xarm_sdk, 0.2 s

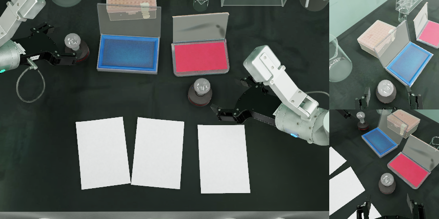R 425 -111 111, 47 61 -64, 79 -61 -1, 70. L 540 232 84, 53 -55 -65, -71 -70 0, 70. Camera 150 8 859, 31 1 -95, 4 -100 1
right.set_servo_cartesian([424.9, -111.0, 110.8, -179.4, -50.2, 52.0])
right.set_gripper_position(834)
left.set_servo_cartesian([539.7, 232.3, 84.3, 179.7, -49.7, -45.3])
left.set_gripper_position(843)

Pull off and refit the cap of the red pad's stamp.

right.set_servo_cartesian([424.5, -111.6, 109.9, -179.3, -50.0, 51.9])
right.set_gripper_position(846)
left.set_servo_cartesian([534.0, 241.7, 115.4, 180.2, -50.1, -45.7])
left.set_gripper_position(847)
